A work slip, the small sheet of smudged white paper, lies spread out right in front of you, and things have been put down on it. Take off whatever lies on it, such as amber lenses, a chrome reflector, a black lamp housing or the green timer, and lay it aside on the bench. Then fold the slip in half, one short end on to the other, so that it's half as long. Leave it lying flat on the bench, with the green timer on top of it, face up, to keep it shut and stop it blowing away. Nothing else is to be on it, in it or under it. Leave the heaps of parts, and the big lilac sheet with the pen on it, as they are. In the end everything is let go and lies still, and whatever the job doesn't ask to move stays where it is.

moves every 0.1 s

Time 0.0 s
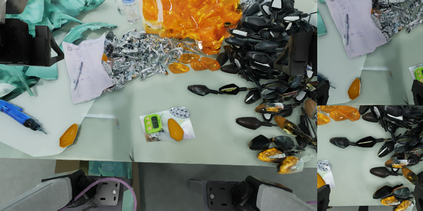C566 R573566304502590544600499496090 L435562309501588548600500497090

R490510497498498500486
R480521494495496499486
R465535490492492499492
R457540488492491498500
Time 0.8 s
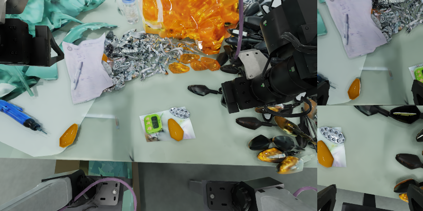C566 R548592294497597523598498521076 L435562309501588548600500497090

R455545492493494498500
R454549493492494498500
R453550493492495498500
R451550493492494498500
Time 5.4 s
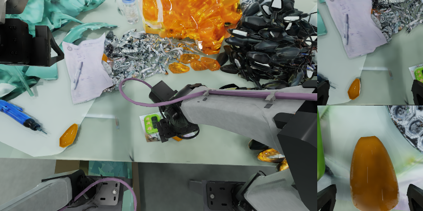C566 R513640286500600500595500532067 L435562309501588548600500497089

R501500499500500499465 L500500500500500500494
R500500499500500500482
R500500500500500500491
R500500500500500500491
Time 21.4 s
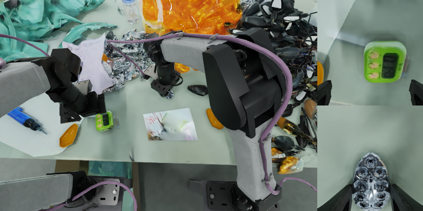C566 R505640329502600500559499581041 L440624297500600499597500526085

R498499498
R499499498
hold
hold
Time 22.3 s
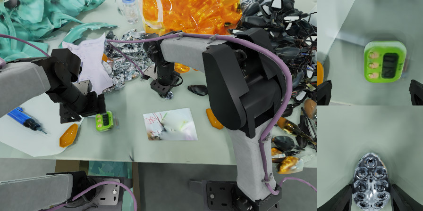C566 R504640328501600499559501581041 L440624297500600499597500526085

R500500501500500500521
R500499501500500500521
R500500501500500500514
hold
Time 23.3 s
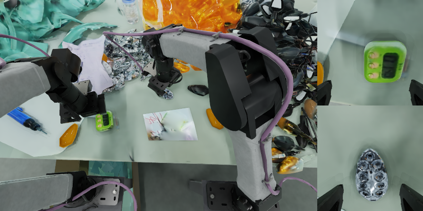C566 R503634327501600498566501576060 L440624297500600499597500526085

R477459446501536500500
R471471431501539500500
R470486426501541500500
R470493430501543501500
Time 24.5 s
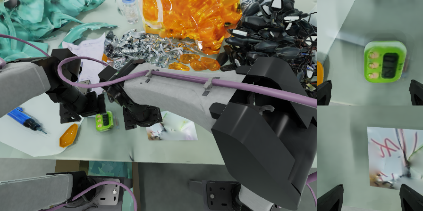C566 R486627291502600497597499523060 L440624297500600499597500526085

R501492504503501502500
R501495504
R502499503
R503501502
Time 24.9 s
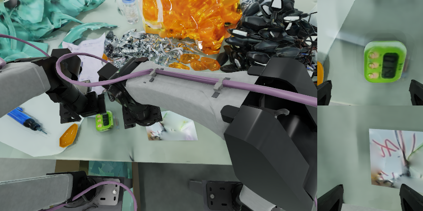C566 R486625292500600499598500522060 L440624297500600499597500526085

R502501502
hold
hold
hold
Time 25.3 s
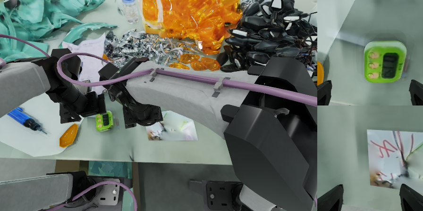C566 R486626292500600499598500522060 L440624297500600499597500526085

R500511500500500500474
R500522500500500500474
R500533499500500500487
R499539500
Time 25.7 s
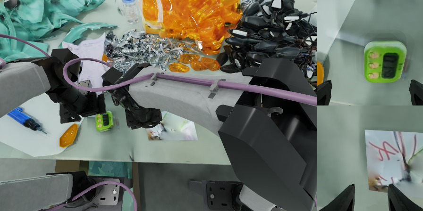C566 R487630292500600500598500522035 L440624297500600499597500526085

R498537502
R497534502
R497527502
R498523501
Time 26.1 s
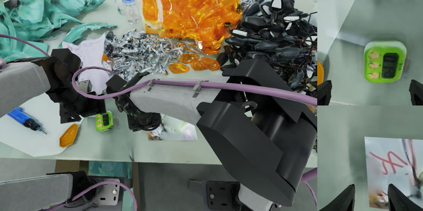C566 R486637292499600501598501522035 L440624297500600499597500526085

R500519500
R501516498
R502514498498500498500
R503513497498500498500
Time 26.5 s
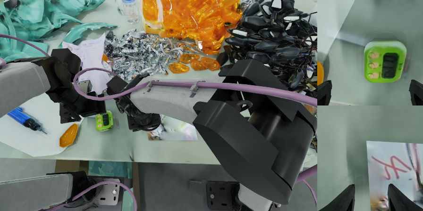C566 R486638292498600502598502522035 L440624297500600499597500526085

R503513497497500497500
R504512497497500497500
R503510497498500498500
R500505499
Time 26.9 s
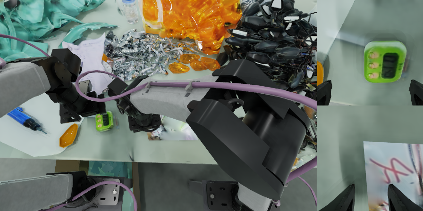C566 R486640292500600500598500522035 L440624297500600499597500526085

R500504499
R501504498
R501504498
R501504499
R501504499
R501503498
R501503499
R501503499
R501503499
R501503499499500499466
R501503499499500499466
R498504498499500501486
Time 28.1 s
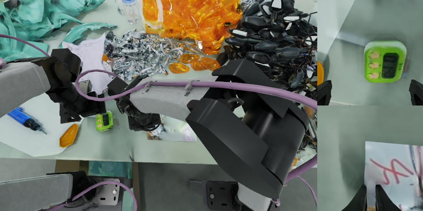C566 R486640293500600501598500521008 L440624297500600499597500526085

R501504496498500499493
R501503496498500499493
R502503496498500499493
R501503496
R501503497
R501503497
R501503497
R501503497
R501503497
R501503497
R501503497
R501503497
R501503497
R501503497
R501503497
R501503497
R501492499500500500493
R501480501502500500493
R504468501507501501493
R508455501511503502493
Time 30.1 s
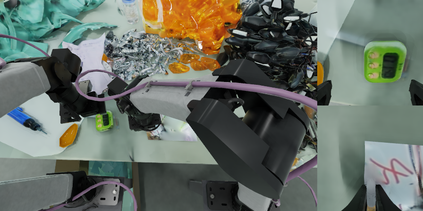C566 R487640293500600502598499521008 L440624297500600499597500526085

R515446501515505503493
R517441503517507504493
R517449503516507504493
R517459503513507503493
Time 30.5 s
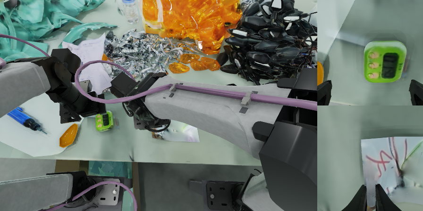C566 R493628293499599514599499514008 L440624297500600499597500526085

R518467502511507502493
R519470503510508502493
R520471503509508502493
R521471504509509502493
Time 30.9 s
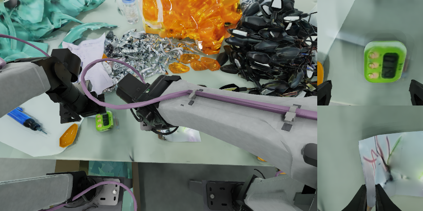C566 R498624291500598519600498508008 L440624297500600499597500526085

R523474504509510502493 L507507498500503500500
R525476504508510502493 L515514496500506500500
R525479503507510502493 L517524496500507500500
R525481504506511502493 L517529500501507500500
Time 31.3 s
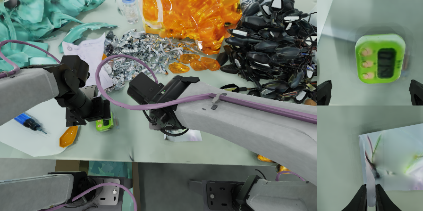C566 R506622291502598521600498499008 L443629294500600496598501520085

R524485504506510502493 L509528505502503500500
R524487503505510502493 L505523508503501500500
R522488503505509502493 L502517510505500500500
R519489504504509503493 L502514510505500500500
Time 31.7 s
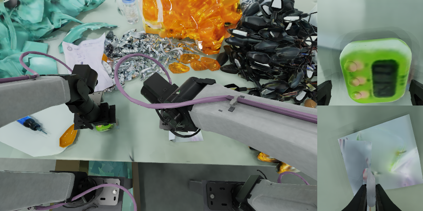C566 R514624291506598520599496489008 L445637294500600496598501517085

R512487505505506503493 L502508508504499500500
R505486505505504503493 L502504507
R499484505506502503493 L502501506
R498483505506501504493 L502500504
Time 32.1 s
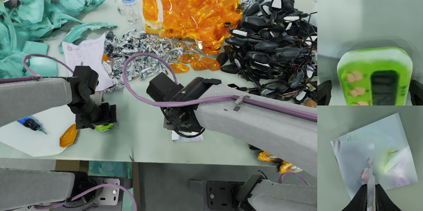C566 R517624290507598519599496485008 L445638295500600498598500518085

R498483505506501504493 L502500502
R498483505506501503493 L502500501
R499486505505501503493
R500491503503500501493
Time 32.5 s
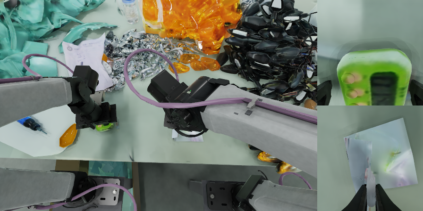C566 R516621291504597523599499485008 L445638296500600499598500519085

R500496502
R500497501
R500498501
R499498501
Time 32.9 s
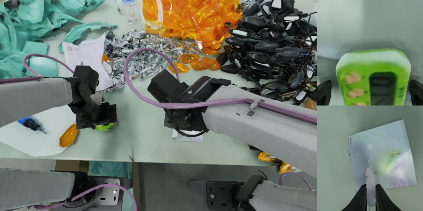C566 R516621292504597523599499484008 L445638296500600499598500519085

R499498501
R498498502
R498498502
R498498501
R499500500
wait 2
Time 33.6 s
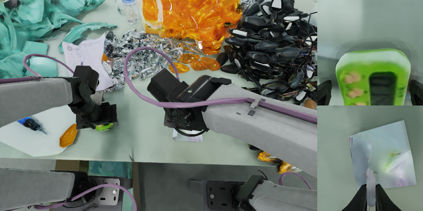C566 R516620292504597524599499484008 L445638296500600499598500519085

R502498501501499500493 L500500500500501500474
R505495502501497500493 L500500500500501500474
R507494503501496500493 L500500500500501500487
R510495503501496499493 L499500500500500500495
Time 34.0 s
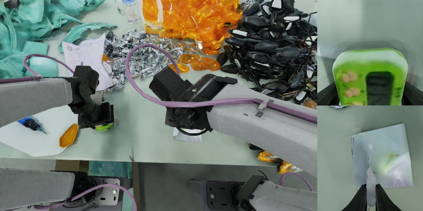C566 R517618293503597525599501486008 L445638296500600499598500519064

R511500501499498499493 L499500500500500500495
R512504499498500499493 L500500500500500500495
R513507497498501499493 L500500500500501500505
R513509495497502499493
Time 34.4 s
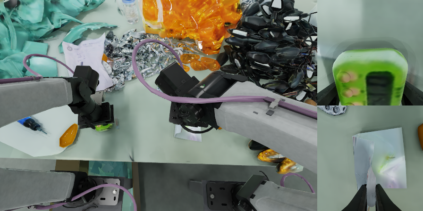C566 R520617294503597526599501485008 L445638296500600499598500519064

R513511494496502499493
R513512495496503500493
R509511494497502500493
R505509494
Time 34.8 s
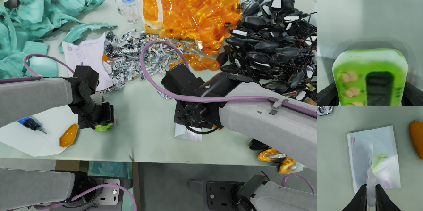C566 R523619293506597524598499482008 L445638296500600499598500518064

R501506495
R500506496
R500506496
R500506496
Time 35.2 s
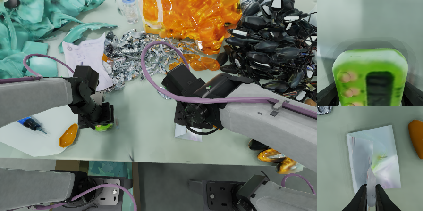C566 R524619293505597524598499482008 L445638296500600499598500518064

R500505497
R499503498
hold
hold
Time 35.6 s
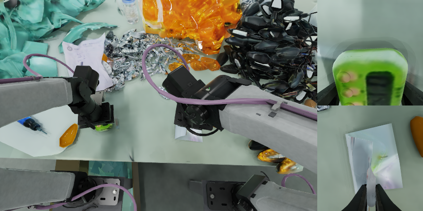C566 R523620292504597523598500482008 L445638296500600499598500518064

hold
hold
hold
R506504499496504500493
R512508499493508501493
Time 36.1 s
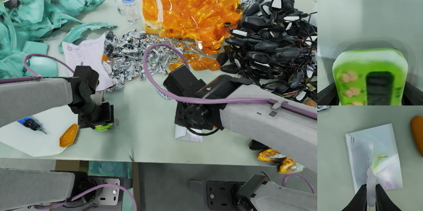C566 R524620293504597522598501480008 L445638296500600499598500518064

R516513497493509501493
R516518494492508500493
R514525492491506500493
R512528495491506501493
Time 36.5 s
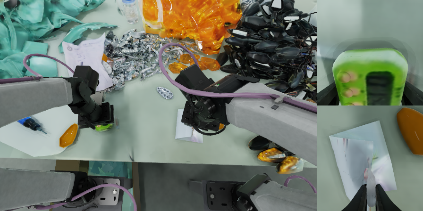C566 R530625292505599515596500472008 L445638296500600499598500518064

R510532497491506502493
R508534497490505503493
R504531498491503504493
R500527499493501504493
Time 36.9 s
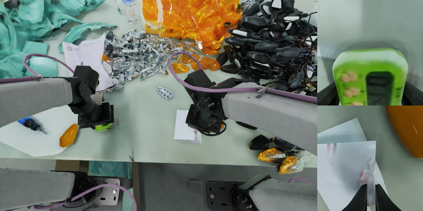C566 R534635291503600505594499465008 L445638296500600499598500518064

R497517500496500503493
R497509500497499502493
R498505500
R499504499
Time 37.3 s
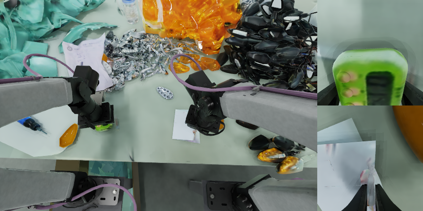C566 R533637291500600504594501466008 L445638296500600499598500518064

R500504498
R500504498
R500503498
hold
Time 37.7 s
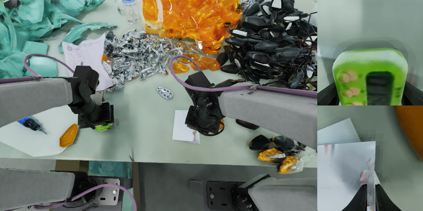C566 R533638291501600502594500466008 L445638296500600499598500518064

hold
R499499502
R499499502
R499499502
R499499502
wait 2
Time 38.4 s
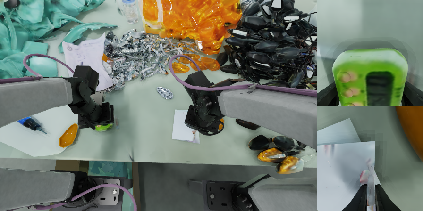C566 R533638291501600503594500466008 L445638296500600499598500518064

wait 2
R500500499500500500519
R500500500500500500519
R500500500500500500515
hold
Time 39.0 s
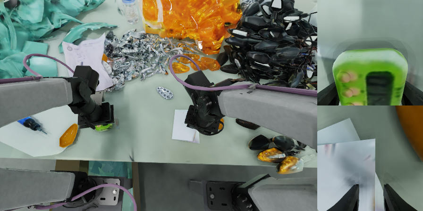C566 R533638291501600503594500466026 L445638296500600499598500518064

hold
hold
R500486500 L500485500
R500473500 L500469500500501500500
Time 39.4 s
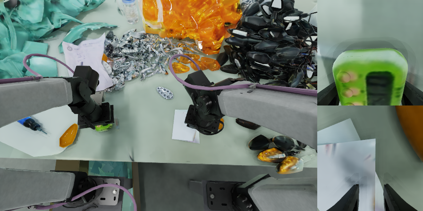C566 R533637292501600502594500466026 L445637295500600498598500518064

R507453502502499499500 L519461500500504500500
R514439502504497498500 L538458502501508500500
R537446505504497497500 L560472497499509500500
R557460508503496495500 L568486491497507500500
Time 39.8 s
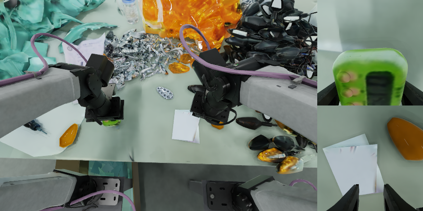C566 R537620297498599510594505466026 L459627297500600501600500504064

R570474509501495494500 L571494491497504501500
R570477511502492493500 L572498494498501501500
R563475515504489495500 L573499498499500500500
R560473518506489495500 L573498500500500500500
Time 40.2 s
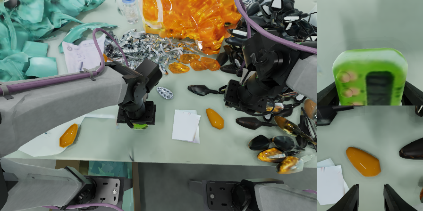C566 R560613302502599512594502466026 L484627294499600499600501493064

R546477514505489496500 L573497500500501500500
R533484509503490497500 L574498499499502500500
R515493503500491498500 L571498497499502501500
R505498500499494499500 L568499497499502501500
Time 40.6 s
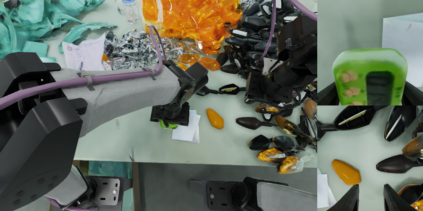C566 R570608305504599516596500472026 L510627294500600500599500485064

R501499499499496500500 L551499496498501502500
L536499496498500502500
L515499496498499503500
L503499498498498503500
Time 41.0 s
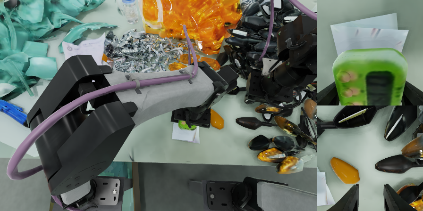C566 R570608305504599515597500475026 L523627293500600500598500481064

L498499498498498502500
L498500499498498502500
hold
hold
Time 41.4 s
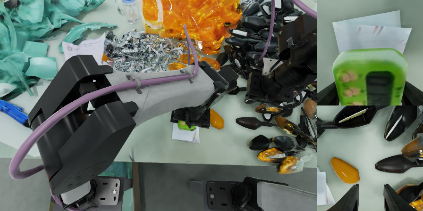C566 R570608305504599515597500475026 L523627293499600499598501482064

hold
hold
hold
hold
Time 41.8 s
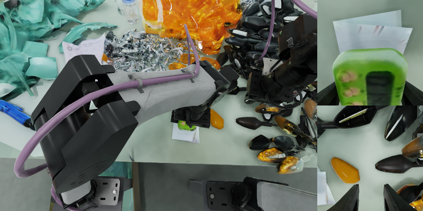C566 R570608305504599516597500475026 L523627293498600498599502483064

hold
L501511500
L503521500
L502526501
L499527500
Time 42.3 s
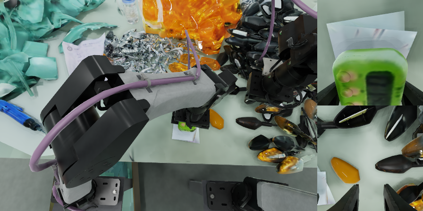C566 R570608305504599516597500475026 L523632293497600498599502483064

L497521500
L497516501
L498511502
L499508502
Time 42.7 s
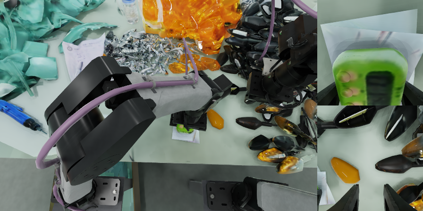C566 R570608305504599516597500475026 L522636293498600498599502484064

L499505501
L499505501
L498505500
L498505500
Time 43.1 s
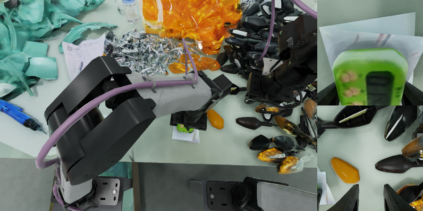C566 R570608305504599516597500475026 L522636293498600498599501484064

L498504500
L499503500
hold
hold
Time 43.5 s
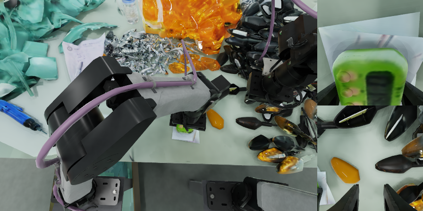C566 R570608305504599516597500475026 L522637293499600498599501484064

hold
hold
hold
L499500500500500500516
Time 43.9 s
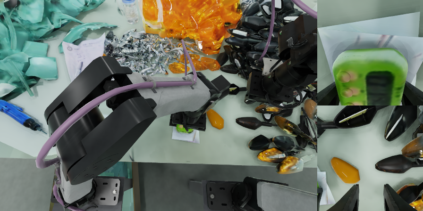C566 R570608305504599516597500475026 L522637293499600498599501483066

L499500500500500500516
L499500500500500500510
hold
hold
